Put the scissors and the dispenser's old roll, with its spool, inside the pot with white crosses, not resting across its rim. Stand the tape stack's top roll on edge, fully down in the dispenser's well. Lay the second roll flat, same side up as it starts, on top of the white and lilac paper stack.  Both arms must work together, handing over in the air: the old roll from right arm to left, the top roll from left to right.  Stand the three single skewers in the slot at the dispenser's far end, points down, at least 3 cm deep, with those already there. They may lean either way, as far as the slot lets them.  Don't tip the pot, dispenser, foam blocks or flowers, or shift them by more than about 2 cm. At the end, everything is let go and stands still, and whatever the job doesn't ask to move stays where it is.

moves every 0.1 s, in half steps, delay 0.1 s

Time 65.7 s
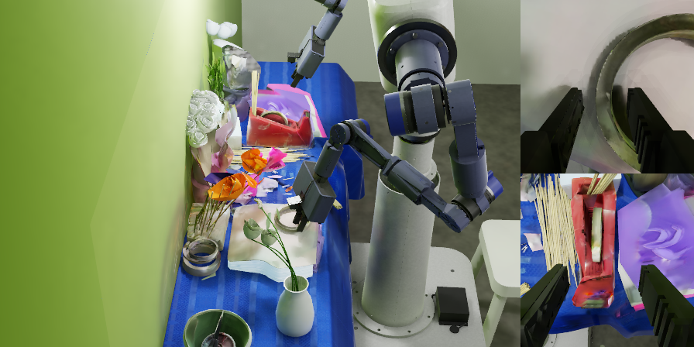C538 R525840786457590504507499600040e552761869 L525873664467594491473500596025e615819615

L512424503498508506500
L506414500499514508512
L500410496497518510512
L498434498499512508508
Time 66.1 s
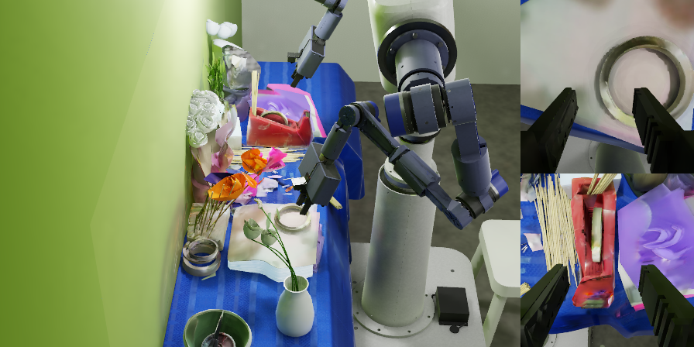C538 R525840786457590504507499600040e552761869 L527857664462592492481500598035e617818616

L500462498498506506500
L500484498
L500496500
hold
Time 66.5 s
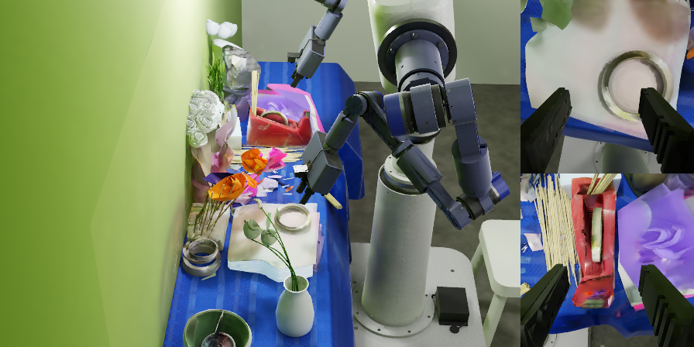C538 R525840786457590504507499600040e552761869 L527850664458590493485501599040e617818615

hold
hold
hold
hold
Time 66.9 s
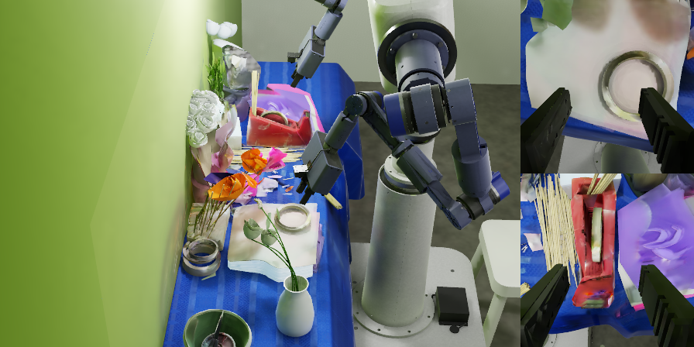C538 R525840786457590504507499600040e552761869 L527850664458590493485501599040e617818615

hold
hold
hold
hold
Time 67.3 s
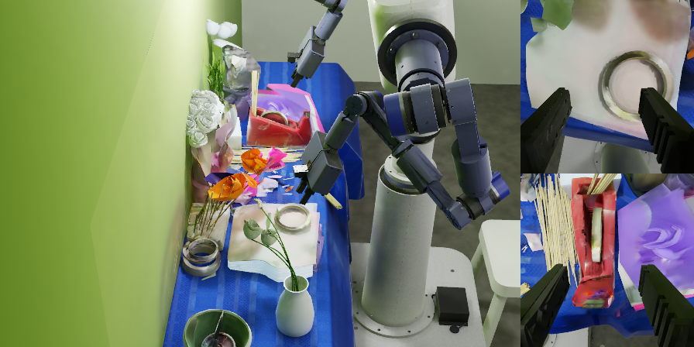C538 R525840786457590504507499600040e552761869 L527850664458590493485501599040e617818615

hold
hold
hold
hold
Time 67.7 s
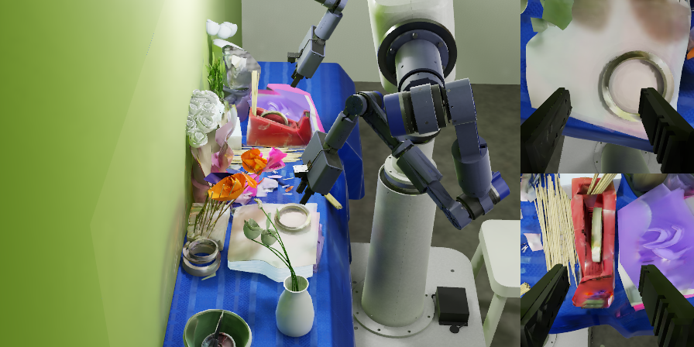C538 R525840786457590504507499600040e552761869 L527850664458590493485501599040e617818615

done
